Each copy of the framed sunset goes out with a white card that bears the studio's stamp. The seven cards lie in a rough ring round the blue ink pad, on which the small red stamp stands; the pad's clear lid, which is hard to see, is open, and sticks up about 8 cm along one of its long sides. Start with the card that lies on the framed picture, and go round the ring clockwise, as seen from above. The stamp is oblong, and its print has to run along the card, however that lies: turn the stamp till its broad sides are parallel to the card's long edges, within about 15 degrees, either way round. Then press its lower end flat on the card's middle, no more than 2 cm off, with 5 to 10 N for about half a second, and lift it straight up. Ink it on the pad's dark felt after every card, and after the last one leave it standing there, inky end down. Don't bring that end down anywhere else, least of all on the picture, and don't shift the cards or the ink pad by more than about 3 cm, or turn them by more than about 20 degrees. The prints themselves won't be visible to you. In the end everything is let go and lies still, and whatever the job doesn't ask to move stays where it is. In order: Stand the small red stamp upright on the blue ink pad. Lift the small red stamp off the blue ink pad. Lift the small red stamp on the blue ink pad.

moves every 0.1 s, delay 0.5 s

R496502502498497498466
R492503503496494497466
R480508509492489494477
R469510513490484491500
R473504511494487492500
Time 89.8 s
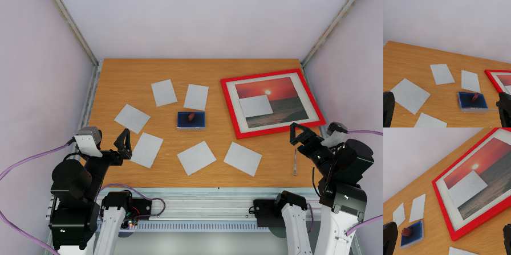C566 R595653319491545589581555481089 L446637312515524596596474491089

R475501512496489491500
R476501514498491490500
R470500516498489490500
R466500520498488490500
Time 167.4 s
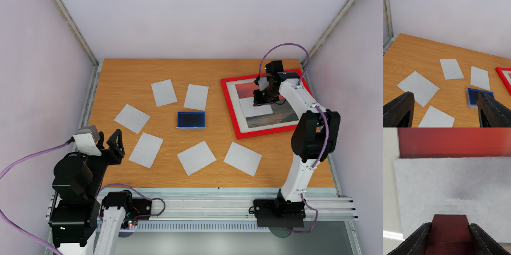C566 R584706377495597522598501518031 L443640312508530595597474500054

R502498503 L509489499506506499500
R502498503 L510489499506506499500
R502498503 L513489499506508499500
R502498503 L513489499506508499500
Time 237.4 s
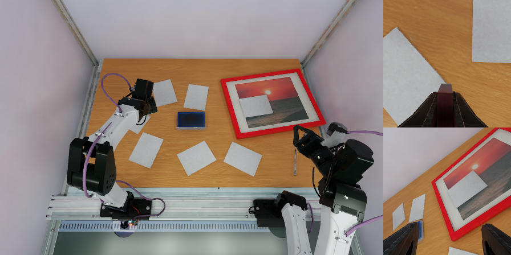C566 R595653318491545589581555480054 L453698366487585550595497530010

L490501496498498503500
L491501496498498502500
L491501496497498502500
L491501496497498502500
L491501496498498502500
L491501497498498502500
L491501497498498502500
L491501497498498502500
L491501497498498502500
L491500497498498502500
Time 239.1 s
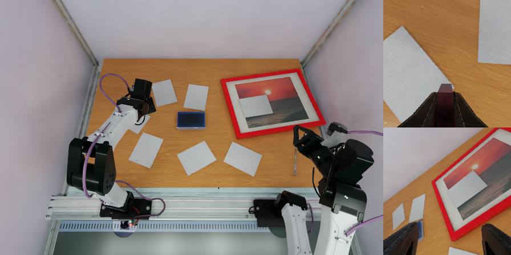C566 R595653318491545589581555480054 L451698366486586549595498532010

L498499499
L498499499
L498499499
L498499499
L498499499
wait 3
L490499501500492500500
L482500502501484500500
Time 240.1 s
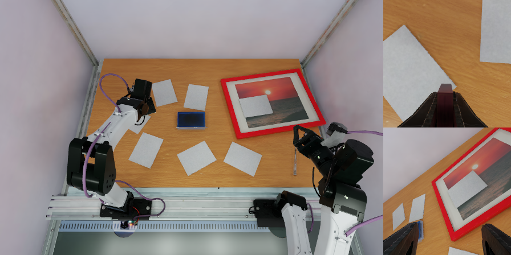C566 R595653318491545589581555480054 L450698365485586548595499532010

L474501502501477500500
L471503503501473501500
L471506502500471501500
L471508501499470501500
L472508500499470500500
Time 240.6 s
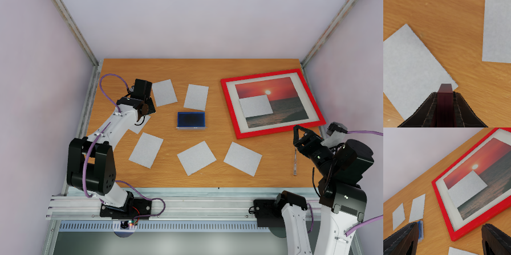C566 R595653318491545589581555480054 L449698365482586547593499536010

L473508499500470500500
L477508497500470501500
L481509496499470501500
L487514496498478501500
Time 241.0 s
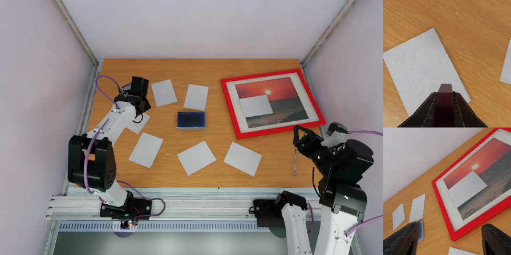C566 R595653318491545589581555480054 L441699366470586542581499559010

L491519496497485500500
L494521494496492500500
L495520495496496500500
L496519496496498500500
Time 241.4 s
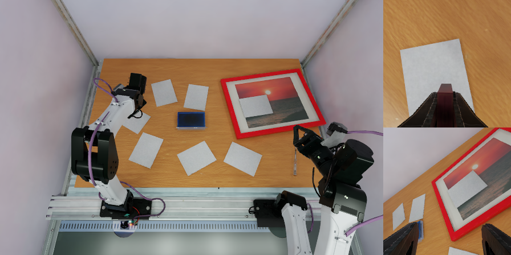C566 R595653318491545589581555480054 L434700366460585533562498579010

L497519496496499500500
L498521497496499500500
L499522496496499500500
L500523496495499499500
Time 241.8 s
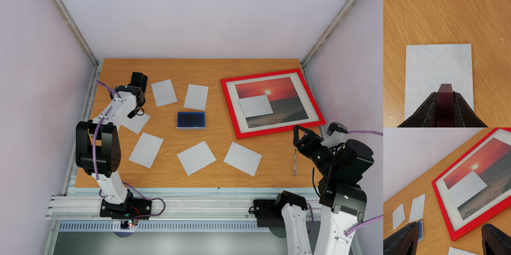C566 R595653318491545589581555480054 L432703366457586528552498585010

L499519496496499499500
L499517495496500499500
L500514496
L501513496
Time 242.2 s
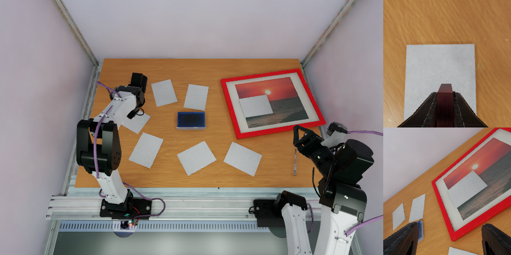C566 R595653318491545589581555480054 L432705366457586527552499586010

L501513495497500499500
L501513495497500499500
L501513495497500499500
L501513495497500499500
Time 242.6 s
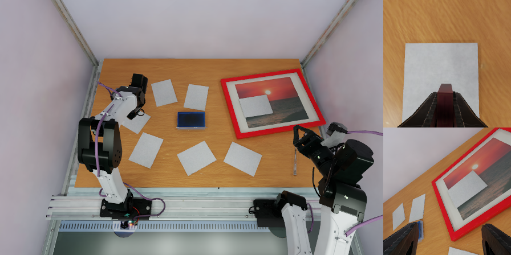C566 R595653318491545589581555480054 L431707366457587525551500586010

L501513495497500499500
L501512496497500499500
L501510497
L501506498
L501502499
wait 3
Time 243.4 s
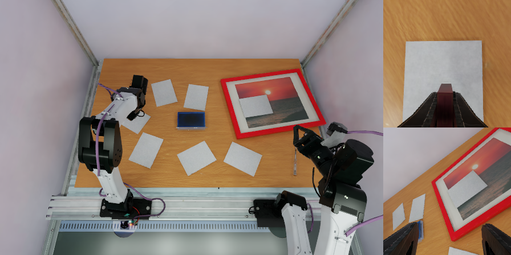C566 R595653318491545589581555480054 L431710365457587523551502586010

L499508499
L496516498
L496521498
L497523499
L500517501500501500500
L502511500499502499500
